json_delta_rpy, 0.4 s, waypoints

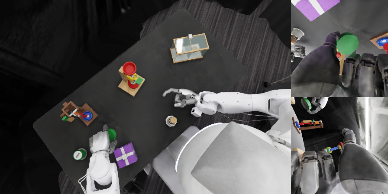R 350 -87 139, 24 92 31, -83 2 56, 78, tips -56 -54 201, -56 -145 200, -22 -77 98, -3 -78 93, 16 -85 82. L 438 249 121, 7 -12 -99, 99 -8 8, 56, tips -54 61 200, -56 128 199, -28 75 100, -8 77 94, 9 86 86. Camera 335 103 996, 14 -13 -98, -69 -72 0

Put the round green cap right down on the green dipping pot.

{"right": {"position": {"x": 1.1, "y": -1.2, "z": 0.8}, "rotation": {"roll": -0.2, "pitch": -0.3, "yaw": -0.1}, "grip": 0.83, "thumb": {"thumb_x": 0.2, "thumb_y": -0.5, "thumb_z": 0.0}, "index": {"index_x": 0.3, "index_y": 0.6, "index_z": 0.1}, "ring": {"ring_x": -0.1, "ring_y": -0.1, "ring_z": -0.1}}, "left": {"position": {"x": 23.6, "y": 103.7, "z": -15.2}, "rotation": {"roll": 18.9, "pitch": 0.6, "yaw": 2.0}, "grip": 0.44, "thumb": {"thumb_x": -0.1, "thumb_y": -0.1, "thumb_z": 0.0}, "index": {"index_x": 0.0, "index_y": 0.1, "index_z": 0.0}, "ring": {"ring_x": 0.0, "ring_y": -0.1, "ring_z": 0.1}}}
